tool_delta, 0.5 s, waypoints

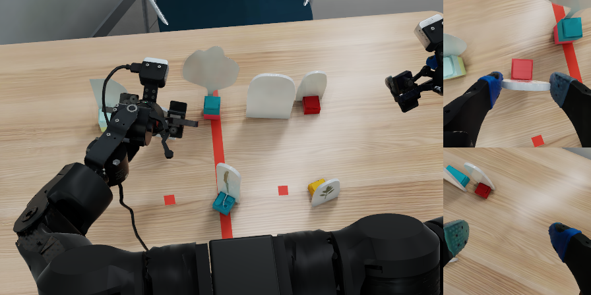R 317 897 584, -33 74 59, 87 0 49, 76. L -112 1006 569, 11 81 57, 98 0 -18, 48. Camera 1120, 0 90 44, 100 0 0

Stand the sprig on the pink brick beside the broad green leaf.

R500500500500500500501 L522490529515500481455
